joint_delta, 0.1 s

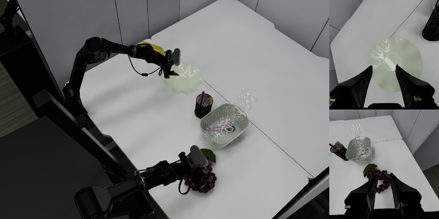R joints -3 53 -27 -2 22 2, 264 -329 219, 76 -6 -65, -10 -100 -2, 31. L joints -12 118 -82 4 17 33, 529 201 129, 65 -13 -75, -59 -70 -40, 60. Camera -105 -611 1259, 32 46 -83, 82 -57 0

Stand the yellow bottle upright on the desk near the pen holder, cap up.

R500500500500500500501 L542524434527604553505
